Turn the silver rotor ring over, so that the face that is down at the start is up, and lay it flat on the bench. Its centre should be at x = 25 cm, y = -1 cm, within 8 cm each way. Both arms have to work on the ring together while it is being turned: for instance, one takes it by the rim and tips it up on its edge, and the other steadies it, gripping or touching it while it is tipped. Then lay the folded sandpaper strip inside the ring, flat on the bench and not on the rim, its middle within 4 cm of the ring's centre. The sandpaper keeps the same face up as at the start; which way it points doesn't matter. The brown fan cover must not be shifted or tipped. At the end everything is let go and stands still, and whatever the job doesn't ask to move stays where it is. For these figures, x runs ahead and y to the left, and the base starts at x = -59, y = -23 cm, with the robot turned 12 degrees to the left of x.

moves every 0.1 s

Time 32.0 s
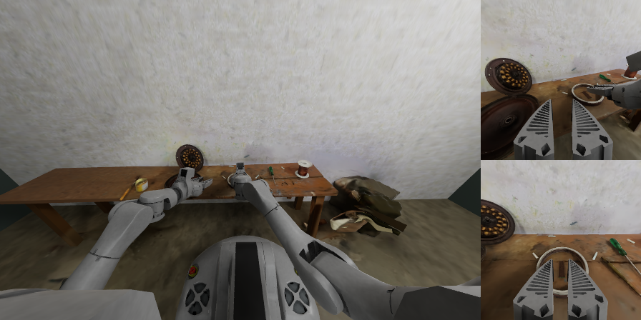C530 R498627425497548587600501503037e540595276 L451619401528543586595501468049e405590245 E500530

R504477473506500499500
R503485479504500499500
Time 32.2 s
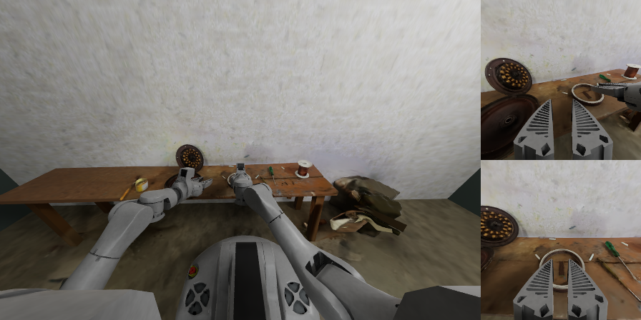C530 R498622421497545589600501503037e542597271 L451619401528543586595501468049e405590245 E500530

R503489485503500499500
R502495492
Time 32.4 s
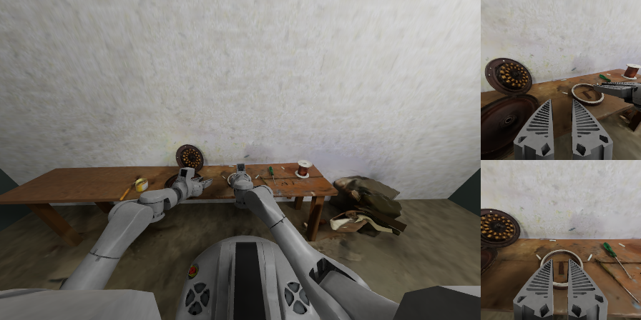C530 R498620418497543590600500503037e543598269 L451619401528543586595501468049e405590245 E500530

R501500496
R501501499
